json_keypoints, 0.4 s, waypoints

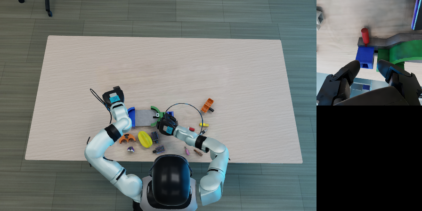R 321 -1 74, 59 -11 -80, 1 99 -13, 30, tips -11 63 127, -11 100 124, -47 42 56. L 351 232 256, -1 0 -100, 98 19 -1, 94, tips 19 25 124, 20 136 130, 46 40 54. Camera 59 57 1200, 30 0 -95, 3 -100 1
{"right": {"points": [250.6, 12.7, 169.9, 321.0, -25.8, 77.2, 321.4, 24.0, 70.5], "thumb": [-11.5, 62.5, 126.5], "index": [-11.1, 100.3, 124.4], "middle": [-46.9, 42.3, 55.6]}, "left": {"points": [352.7, 231.6, 376.4, 407.2, 242.8, 255.8, 295.2, 221.5, 257.1], "thumb": [18.7, 24.8, 124.2], "index": [20.5, 135.6, 130.1], "middle": [45.8, 39.6, 54.1]}}

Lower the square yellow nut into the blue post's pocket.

{"right": {"points": [291.5, 14.0, 247.3, 359.6, -8.6, 141.0, 380.2, 72.5, 175.5], "thumb": [-14.2, 46.1, 127.9], "index": [-14.9, 115.3, 126.4]}, "left": {"points": [352.7, 231.4, 376.5, 407.2, 242.7, 255.9, 295.2, 221.3, 257.1]}}
